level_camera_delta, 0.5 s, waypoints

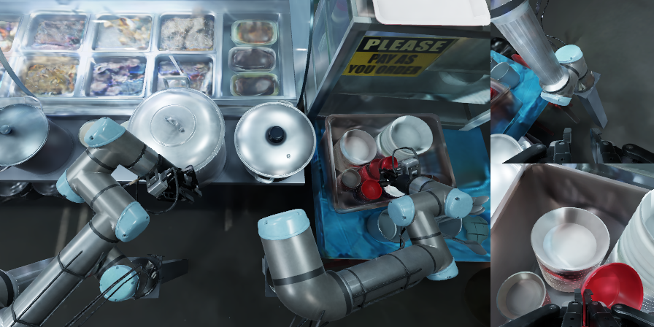R 520 967 275, -16 83 54, 93 -5 35, 4. L -147 785 147, 55 77 -32, -77 32 -55, 26. Camera 1242, 0 95 30, 100 0 0

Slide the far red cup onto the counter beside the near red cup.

R355457560502440480496 L500500500500500500501
